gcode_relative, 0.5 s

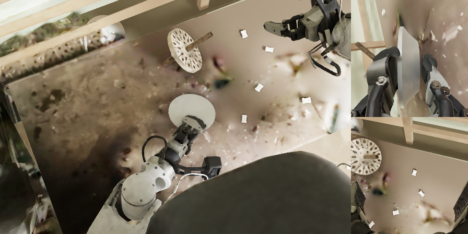R 452 -339 259, 77 24 -59, 27 -96 -4, 120. L 316 -85 49, 46 -79 -42, -39 25 -89, 28. Camera 193 21 981, 17 -7 -98, -37 -93 0

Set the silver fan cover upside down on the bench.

T2 G91 G1 X0.6 Y0.0 Z-3.5 A0.1 B-0.3 C0.2 S74.9
